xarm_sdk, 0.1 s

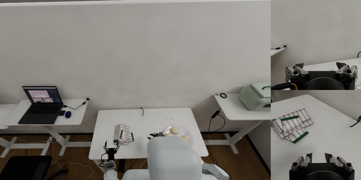R 483 -46 114, 51 52 -68, 75 -66 5, 36. L 413 301 208, 99 8 -11, 6 -99 -16, 90. Camera -82 76 1356, 70 0 -72, -2 -100 -2
right.set_servo_cartesian([482.8, -45.7, 114.2, 175.7, -46.7, 51.6])
right.set_gripper_position(339)
left.set_servo_cartesian([412.5, 300.9, 207.9, -124.2, -79.0, -51.8])
left.set_gripper_position(850)

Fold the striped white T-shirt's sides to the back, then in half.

right.set_servo_cartesian([489.5, -37.8, 95.9, 175.6, -39.3, 48.8])
right.set_gripper_position(321)
